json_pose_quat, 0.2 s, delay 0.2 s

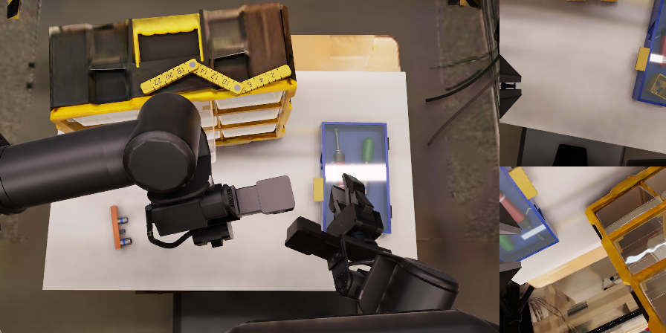R 271 -125 181, 80 0 -60, 53 -45 72, 28. L 207 97 225, -5 -11 -99, -98 -19 7, 7. Camera 164 49 975, 18 0 -98, -1 -100 0
{"right": {"position": [0.271, -0.125, 0.181], "rotation": [0.236, 0.762, 0.466, 0.383], "gripper": 0.028}, "left": {"position": [0.207, 0.097, 0.225], "rotation": [0.057, 0.770, -0.636, 0.016], "gripper": 0.007}}

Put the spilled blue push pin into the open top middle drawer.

{"right": {"position": [0.235, -0.096, 0.091], "rotation": [0.335, 0.650, 0.581, 0.357]}, "left": {"position": [0.208, 0.132, 0.325], "rotation": [0.043, 0.672, -0.739, -0.020], "gripper": 0.000}}
